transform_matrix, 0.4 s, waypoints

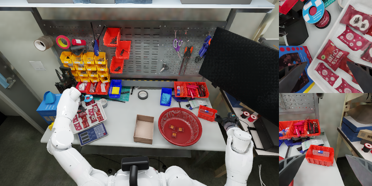R 397 -638 260, 84 -28 -47, -32 -95 0, 77. L 591 463 172, 33 23 -92, -48 -80 -37, 77. Camera -126 -18 1120, 67 -3 -74, -6 -100 -2
right matrix: 0.447 -0.317 0.836 0.397 -0.151 -0.948 -0.279 -0.638 0.881 -0.001 -0.472 0.260; gripper: 0.077
left matrix: 0.814 -0.475 0.333 0.591 -0.558 -0.799 0.226 0.463 0.158 -0.369 -0.916 0.172; gripper: 0.077

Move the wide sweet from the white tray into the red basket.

right matrix: 0.448 -0.318 0.836 0.397 -0.152 -0.948 -0.280 -0.639 0.881 -0.002 -0.473 0.260
left matrix: 0.929 0.052 0.367 0.587 -0.018 -0.983 0.185 0.461 0.370 -0.179 -0.912 0.177
